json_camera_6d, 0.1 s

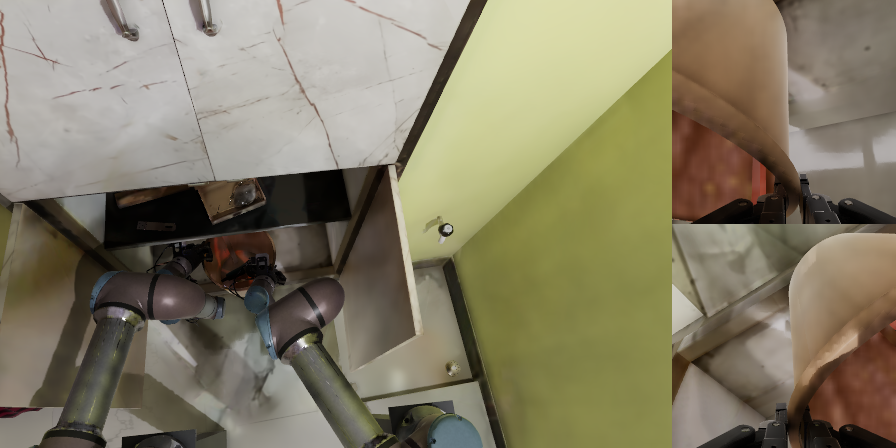R -239 163 1761, 3 -25 97, -92 -39 -7, 12. L -487 79 1765, 21 -37 90, -96 -25 12, 13. Camera 1999, 10 -36 -93
{"right": {"position": [-0.239, 0.163, 1.761], "rotation": [-0.397, 0.885, 0.242, -0.917, -0.392, -0.073], "gripper": 0.012}, "left": {"position": [-0.487, 0.079, 1.765], "rotation": [-0.179, 0.894, 0.411, -0.962, -0.248, 0.119], "gripper": 0.013}}

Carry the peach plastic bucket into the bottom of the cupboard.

{"right": {"position": [-0.247, 0.142, 1.771], "rotation": [-0.380, 0.895, 0.233, -0.925, -0.371, -0.086], "gripper": 0.000}, "left": {"position": [-0.492, 0.064, 1.772], "rotation": [-0.161, 0.899, 0.407, -0.967, -0.227, 0.118], "gripper": 0.000}}
